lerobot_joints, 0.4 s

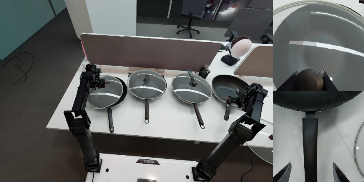R joints -36 121 120 -68 -3 -6, 397 -582 144, 28 -16 -95, -49 -87 0, 60. L joints 8 106 102 -53 2 2, 471 365 191, 53 5 -85, 10 -99 0, 33. Camera -113 72 874, 63 2 -78, 7 -100 2
{"right_j1.pos": -36.5, "right_j2.pos": 120.8, "right_j3.pos": 119.5, "right_j4.pos": -68.1, "right_j5.pos": -3.4, "right_j6.pos": -6.2, "right_grip.pos": 69, "left_j1.pos": 8.1, "left_j2.pos": 105.5, "left_j3.pos": 102.4, "left_j4.pos": -52.8, "left_j5.pos": 1.5, "left_j6.pos": 2.4, "left_grip.pos": 38}

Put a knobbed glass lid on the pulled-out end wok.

{"right_j1.pos": -36.5, "right_j2.pos": 120.8, "right_j3.pos": 119.5, "right_j4.pos": -68.1, "right_j5.pos": -3.4, "right_j6.pos": -6.2, "right_grip.pos": 70, "left_j1.pos": 5.6, "left_j2.pos": 108.0, "left_j3.pos": 104.6, "left_j4.pos": -48.8, "left_j5.pos": 0.5, "left_j6.pos": 1.1, "left_grip.pos": 0}
